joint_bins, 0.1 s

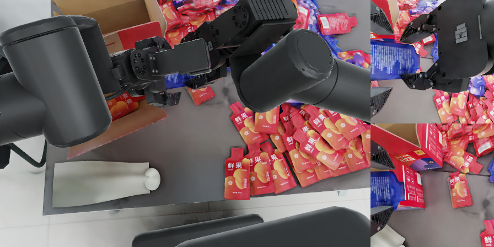R joints -58 -30 58 -120 -162 -65 -78, 456 4 244, 20 43 -88, -95 -12 -27, 60. L joints -85 43 -75 -132 52 78 -15, 444 39 262, 38 -37 -85, -92 -7 -38, 85. Camera 150 49 833, 30 -4 -95, -13 -99 0

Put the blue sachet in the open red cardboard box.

128 128 128 128 128 128 128 117 128 128 127 129 127 127 128 202
